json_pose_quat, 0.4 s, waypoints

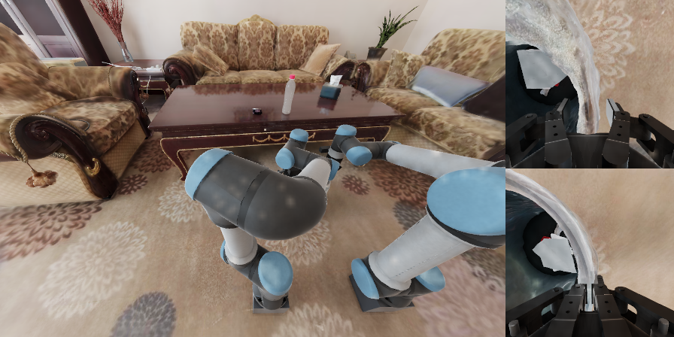R 469 -92 335, -1 0 -100, 17 -99 0, 4. L 431 129 333, 0 0 -100, -17 99 0, 44. Camera -164 341 970, 74 -2 -67, -1 -100 2
{"right": {"position": [0.469, -0.092, 0.335], "rotation": [0.001, -0.996, -0.084, 0.003], "gripper": 0.004}, "left": {"position": [0.431, 0.129, 0.333], "rotation": [0.001, 0.085, -0.996, -0.002], "gripper": 0.044}}

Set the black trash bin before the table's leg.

{"right": {"position": [0.470, -0.092, 0.337], "rotation": [0.001, -0.997, -0.083, 0.001], "gripper": 0.000}, "left": {"position": [0.424, 0.150, 0.411], "rotation": [0.001, 0.086, -0.996, -0.002], "gripper": 0.056}}
